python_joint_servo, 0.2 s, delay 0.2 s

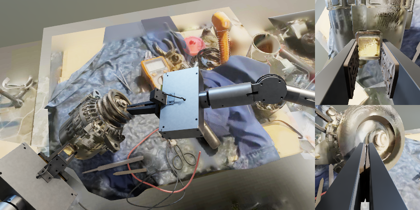R joints 137 -103 -126 -57 80 25 -52, 468 170 144, 31 86 -40, 94 -34 -1, 0. L joints 86 51 -33 -106 39 28 -56, 419 345 105, 68 -37 -63, -72 -48 -50, 20. Camera 196 187 647, 47 -13 -87, -26 -97 0
right.servo_j([2.390, -1.796, -2.203, -0.987, 1.400, 0.435, -0.899])
right.gripper.move(0.000)
left.servo_j([1.504, 0.887, -0.576, -1.853, 0.679, 0.480, -0.984])
left.gripper.move(0.020)

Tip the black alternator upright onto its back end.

right.servo_j([2.412, -1.796, -2.209, -0.957, 1.466, 0.454, -0.957])
left.servo_j([1.515, 0.891, -0.586, -1.845, 0.699, 0.463, -1.006])
left.gripper.move(0.000)
